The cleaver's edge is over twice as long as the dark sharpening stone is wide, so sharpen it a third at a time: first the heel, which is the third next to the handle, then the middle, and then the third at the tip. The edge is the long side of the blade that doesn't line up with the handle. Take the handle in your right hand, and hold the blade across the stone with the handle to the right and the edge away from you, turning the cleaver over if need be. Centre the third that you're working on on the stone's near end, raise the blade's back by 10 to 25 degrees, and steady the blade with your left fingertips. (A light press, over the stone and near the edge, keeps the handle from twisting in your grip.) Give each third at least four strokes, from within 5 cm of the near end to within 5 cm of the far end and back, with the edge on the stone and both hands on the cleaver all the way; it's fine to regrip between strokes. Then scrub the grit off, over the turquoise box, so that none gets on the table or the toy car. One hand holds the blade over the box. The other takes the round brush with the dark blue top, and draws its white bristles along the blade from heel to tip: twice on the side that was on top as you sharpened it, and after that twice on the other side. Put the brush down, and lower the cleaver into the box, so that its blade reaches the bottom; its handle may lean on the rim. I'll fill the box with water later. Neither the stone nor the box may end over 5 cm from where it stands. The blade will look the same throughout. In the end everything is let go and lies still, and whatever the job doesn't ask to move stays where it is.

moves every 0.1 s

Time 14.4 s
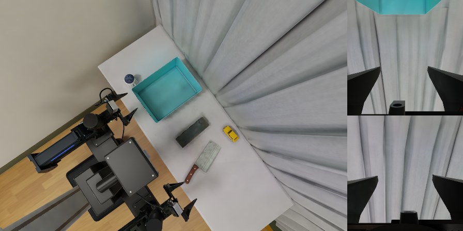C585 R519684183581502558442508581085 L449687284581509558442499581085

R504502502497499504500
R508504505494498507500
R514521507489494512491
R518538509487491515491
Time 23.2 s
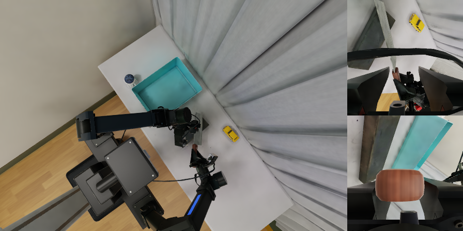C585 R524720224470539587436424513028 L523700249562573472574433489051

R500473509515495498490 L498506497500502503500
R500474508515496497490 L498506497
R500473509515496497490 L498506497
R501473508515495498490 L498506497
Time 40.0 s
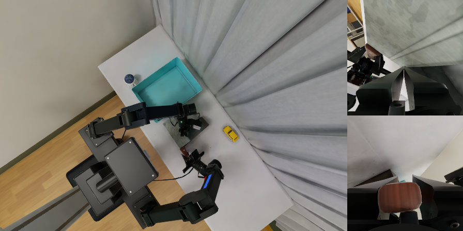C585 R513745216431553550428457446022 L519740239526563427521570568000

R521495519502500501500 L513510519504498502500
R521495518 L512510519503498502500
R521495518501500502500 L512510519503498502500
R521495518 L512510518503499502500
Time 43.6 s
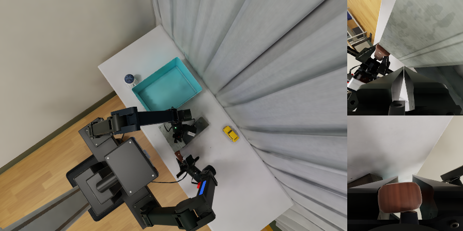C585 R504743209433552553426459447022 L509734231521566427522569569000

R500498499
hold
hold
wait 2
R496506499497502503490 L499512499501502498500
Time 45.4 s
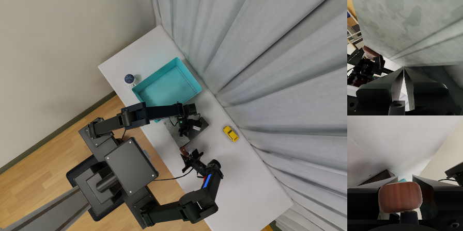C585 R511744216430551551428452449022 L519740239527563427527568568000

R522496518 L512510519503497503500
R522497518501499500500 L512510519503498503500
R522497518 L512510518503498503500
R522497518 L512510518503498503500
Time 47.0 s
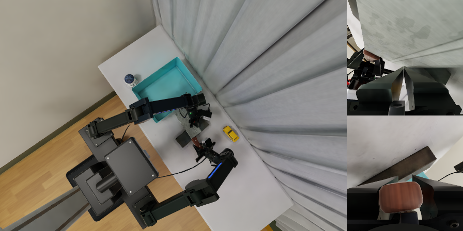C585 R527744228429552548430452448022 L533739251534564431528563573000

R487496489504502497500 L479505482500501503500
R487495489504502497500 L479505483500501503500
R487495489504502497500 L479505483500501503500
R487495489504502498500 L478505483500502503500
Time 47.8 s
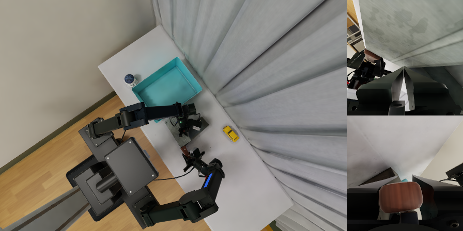C585 R511744215431552550428452450022 L518740238528564429530565570000

R486495490504503498500 L478505484501501504500
R485496490504503498500 L478506484501502504500
R485496490504503498500 L478506484501502503500
R490496494505502498500 L482506487501502503500
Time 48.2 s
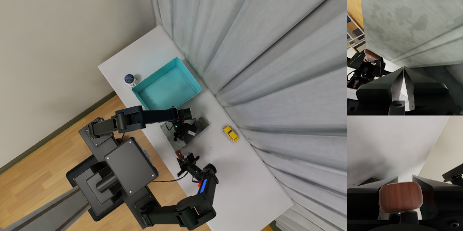C585 R503744209432553551427452451022 L510740232524564427531566568000

R495496498505502498500 L486505491502501503500
R502497505504501500500 L496509502501499505500
R507498509502501502500 L503513512501498508500
R514497515502500503500 L509511517501497506500
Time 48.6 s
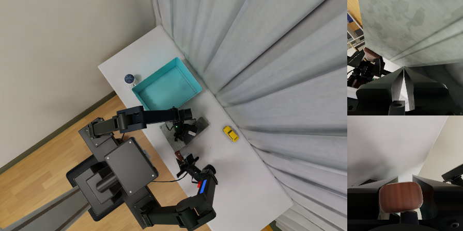C585 R504744209431552551427452451022 L512740233523563426529568567000

R517497518502500502500 L510510519502497504500
R521498520 L513510519503497502500
R522498520502500500500 L513509519503497502500
R523497520 L513509518503497503500
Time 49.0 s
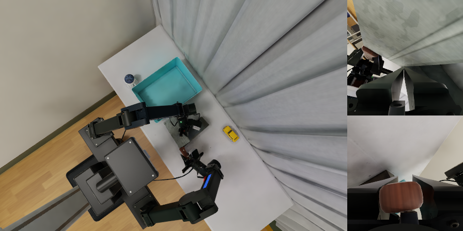C585 R511744215430552550428452450022 L519740239527563427527567569000

R522497520502500501500 L513509518503498503500
R522497520 L512509517502498503500
R521497519 L511509517502498503500
R521497519502500500500 L512509517502498503500
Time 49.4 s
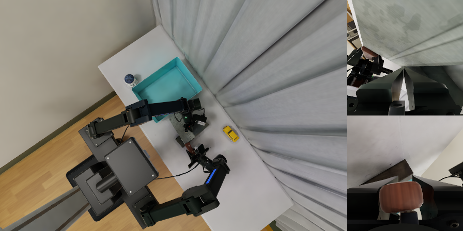C585 R519744222430552549429452449022 L527740246530563428527567570000

R522497520 L512509517502498503500
R522497520 L512509517502498503500
R521496519502500501500 L512509517502498503500
R521496518 L512510517502498503500
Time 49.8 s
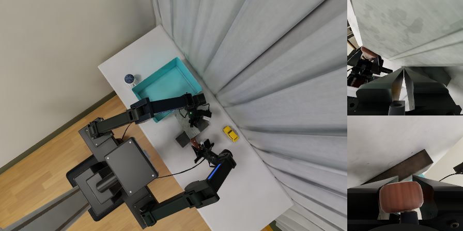C585 R527745228429552548430452448022 L534740253533564430526565571000

R520496518 L511510516502498503500
R515496515 L506510513501498504500
R511496511 L502510509501499504500
R505494506502501499500 L495505498502500502500
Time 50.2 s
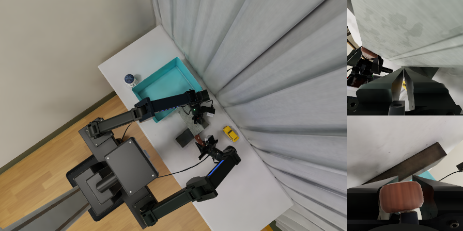C585 R532745232429551548430452447022 L539740257535563431526564572000

R501491502504501497500 L490500489503501499500
R495493495504502497500 L484501484502501500500
R491494491504502497500 L483503482501501501500
R489495489504502497500 L480505482500501503500
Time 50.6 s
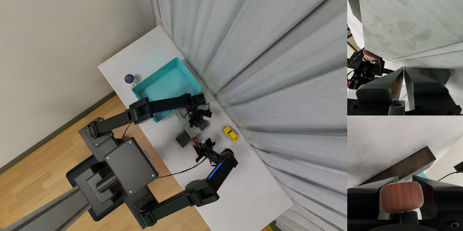C585 R527744228429552548430451448022 L533739252534564431528563573000

R487496489504502497500 L479505482500501503500
R487496489505502497500 L479505482500502503500
R487495490505502497500 L479505482500502503500
R486495490504502497500 L478505482500501503500
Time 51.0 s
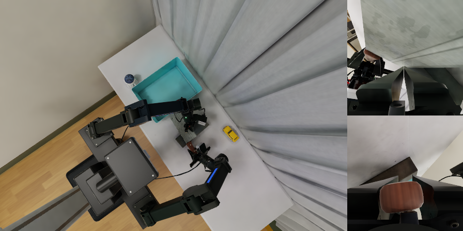C585 R519744221430552548429452449022 L525739245531564430529564571000

R486495490505502497500 L478505483501501503500
R486495490505502498500 L478505483501502503500
R486496490505503498500 L478506483501502503500
R485496490505503498500 L478506483501502504500
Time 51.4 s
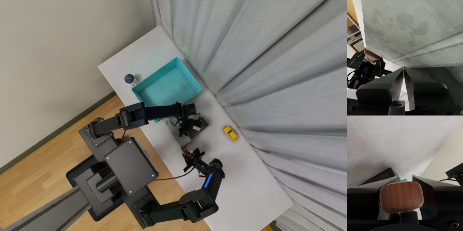C585 R511744215431552549428452450022 L518740238528564429530565570000

R486495491505503498500 L478505483501502504500
R486495491505503498500 L478505483501502503500
R485495491505503498500 L477506483501502503500
R490495494505502498500 L482506487501501503500
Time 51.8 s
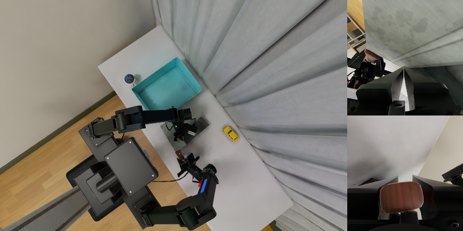C585 R504744209432553550427452451022 L511740232524564427531566569000

R494495498505502498500 L486505491501501503500
R499494503505502499490 L493490497501500504500
R501493505504501500490 L498476501501499505500
R502494506503501501490 L500479501500499504500
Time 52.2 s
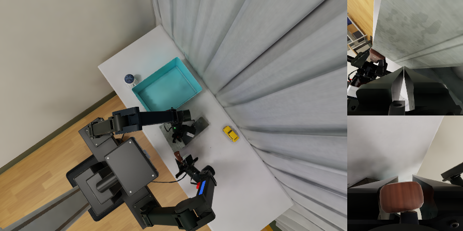C585 R502743209433552553426454451022 L509735231522566428529566569000

R501497502 L501489501
hold
hold
hold
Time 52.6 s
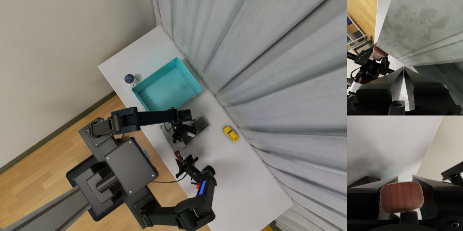C585 R502743209432551553426453451022 L509734231521566428528567569000

hold
hold
hold
R499505502 L498511499500501499500
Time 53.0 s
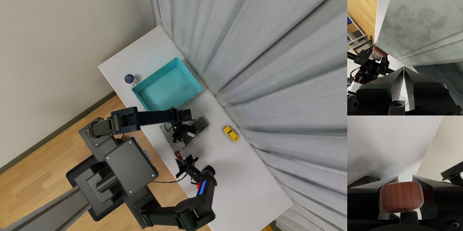C585 R502743209432551553426454451022 L509734231521566428528567569000

R498510503500500501490 L497523499501503498500
R499510503 L497524500501503498500
R501507502 L499517501
R502503502500501500504 L498514502
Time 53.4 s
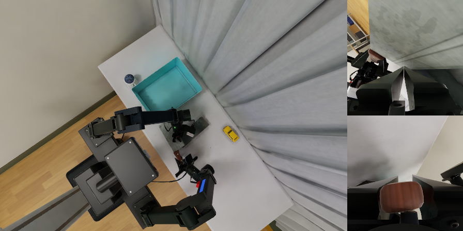C585 R502745209431550553427453450022 L508739231522563426531568567000

R502503502 L496516503503500500500
R504501503499501501500 L500514507504500502500
R505499504498501503500 L504513512505499504500
R512499510 L508512517505498504500
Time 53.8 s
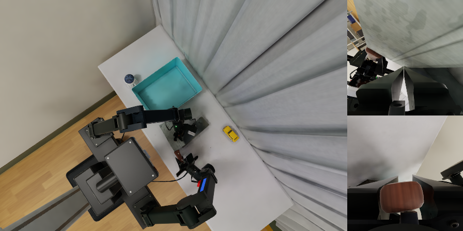C585 R503744210430550552428450451022 L511740232523562425531568566000

R518499514499500501500 L512512520505498503500
R522499517 L514511521505498502500
R522498517500499500500 L513511520505498502500
R522498517 L513511519505498502500
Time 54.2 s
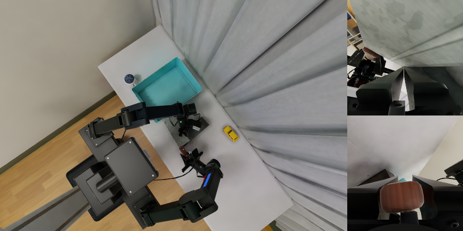C585 R510744216429550550429450450022 L519740239526563427530567568000

R521497516 L513510519504498502500
R521498516 L513510519504498502500
R522498517501500501500 L513510519504498502500
R522498518 L513510519504498502500
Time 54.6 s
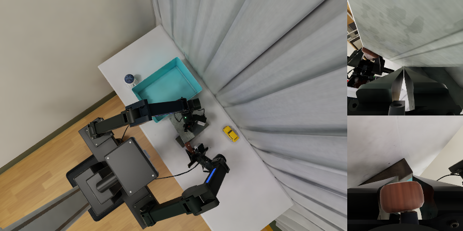C585 R518744222429550549430450449022 L526740246530563428529566570000

R521498517501500500500 L513510518504499502500
R521498517 L512510518503499502500
R521497517 L512510518503499502500
R520497517500500501500 L512510518503498503500
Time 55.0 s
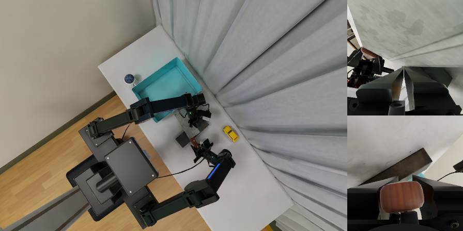C585 R526744229429551548430451448022 L534740252533563430529564571000

R520497517 L512511517503498503500
R516498513 L507511513503499503500
R511498509 L503511509502500504500
R505495503502501499500 L496506499503501501500
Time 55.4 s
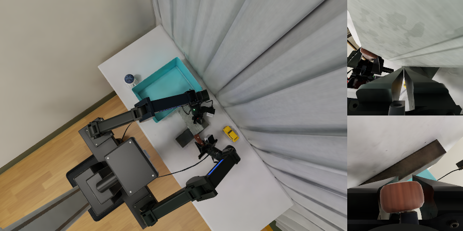C585 R531744233428550548431450448022 L538740257534563430528564572000

R501493500503501497500 L490501490504501499500
R495495494503502496500 L485502485504502499500
R492496490504502496500 L483504482503502500500
R489497488504502497500 L481505482501502502500
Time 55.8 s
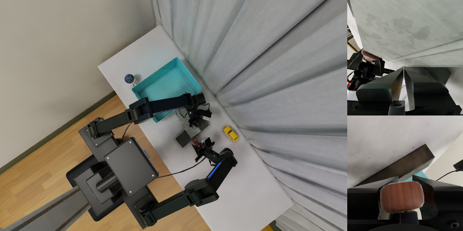C585 R526743228428551547430450449022 L533739252534564431530562572000

R488498488504502497500 L479506482501502503500
R488498488504502497500 L479506482501502502500
R487497488504502497500 L479506483501502502500
R487497488504503497500 L479505482501502503500
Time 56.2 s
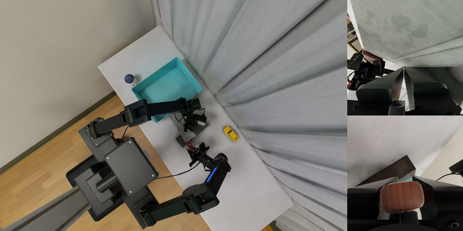C585 R518744222429551548430449450022 L525739245531564429531563571000

R487497488504502497500 L478505483502502503500
R487498489504502497500 L478506483502502503500
R487498489504503497500 L478507483502503503500
R486498488504503497500 L478507483502503503500
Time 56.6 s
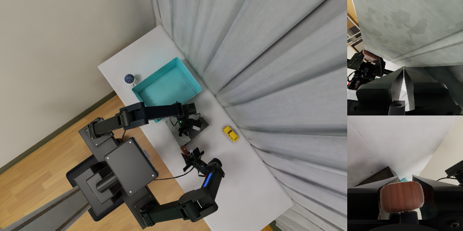C585 R510744215430551549429450451022 L518739238528564428532564570000

R486498489504503498500 L478506483502503503500
R486498490504503498500 L478506484502503502500
R486498490504503498500 L478507484502502503500
R491497493504503498500 L482506487502502502500
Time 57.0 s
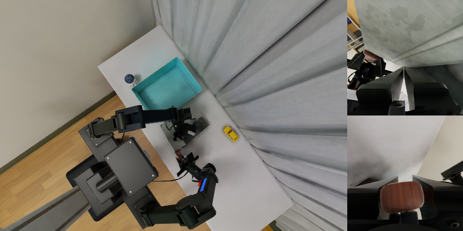C585 R502744209431551550428450452022 L510739232525564427533565568000

R495497496504503498500 L486506490502502502500
R499496501504502499490 L494491497502501503500
R502495503503502500490 L498476501502500505500
R504496498502503500490 L499480502502500504500
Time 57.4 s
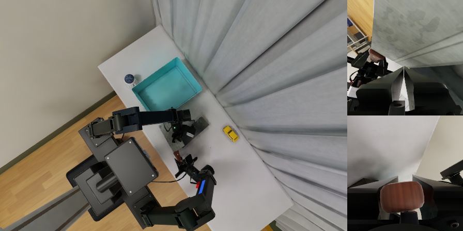C585 R501742209432550553427451452022 L508735231521565427531566568000

R505499489500504500490 L501490501
R506500476499506499490 L499500501502501500500
R507501469498507499490
R507502471498506498490
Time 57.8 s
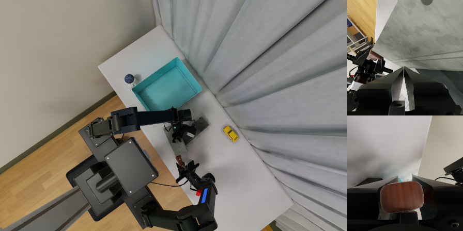C585 R504741202437549560423451459022 L508734231521566428531566569000

R504503476497503498490 L500500501501502498500
R501503486497500498490
R499503492498499498490
R498503495
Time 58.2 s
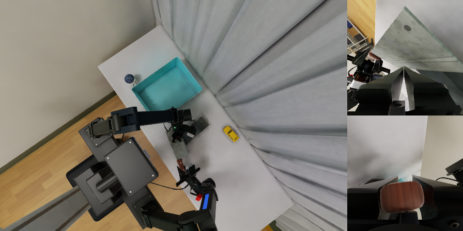C585 R505741198439550561421452461022 L508734231520566428533565569000

R499503496
R500503496
R500503496
R499503497
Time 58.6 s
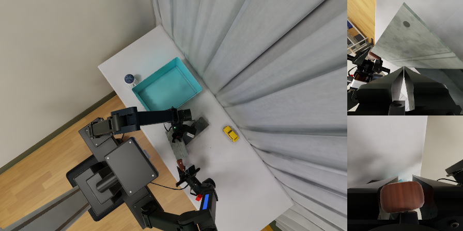C585 R505742197439551560421452461022 L508734231520566428533564569000

R499502498
hold
hold
hold
R503506501500498499490 L502511500
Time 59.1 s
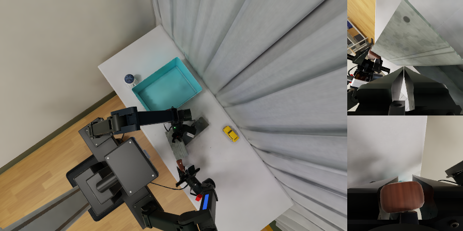C585 R505742197439552560421452461022 L508734231521566428533564569000

R506511501500496498490 L503523501
R505511501500497498490 L500525501499499501500
R502508501 L497519501
R501503502501500500504 L496514501
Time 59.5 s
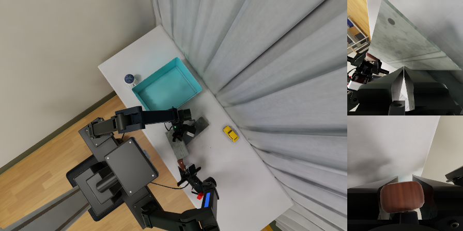C585 R507745197438554558421455458022 L509739232522564426534566567000

R500502502 L495516501
R501500504499500502500 L499514505503499504500
R503498505499499504500 L502513510503499506500
R511497511499499504500 L507512515504498505500
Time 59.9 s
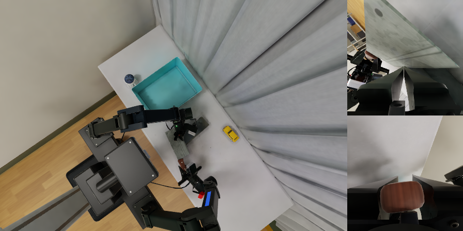C585 R508745198437553556423453457022 L512740233523562425533567566000

R517497515499498503500 L510511518504497504500
R522497518 L513510519504497502500
R522497518500499502500 L513510518504497502500
R521497518 L513510517503497503500
